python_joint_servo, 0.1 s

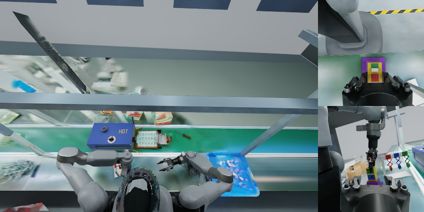R joints -23 37 -57 77 66 26 -77, 287 -84 160, -29 95 -5, 94 28 -22, 59. L joints -13 -36 85 -126 15 -15 72, 203 168 103, -25 1 -97, 3 100 1, 34. Camera -62 -48 1348, 66 -2 -75, 0 -100 3
right.servo_j([-0.409, 0.642, -0.998, 1.344, 1.150, 0.461, -1.335])
right.gripper.move(0.059)
left.servo_j([-0.230, -0.634, 1.482, -2.192, 0.257, -0.260, 1.250])
left.gripper.move(0.034)

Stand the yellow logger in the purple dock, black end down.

right.gripper.move(0.061)
left.servo_j([-0.229, -0.634, 1.483, -2.191, 0.260, -0.259, 1.248])
left.gripper.move(0.000)
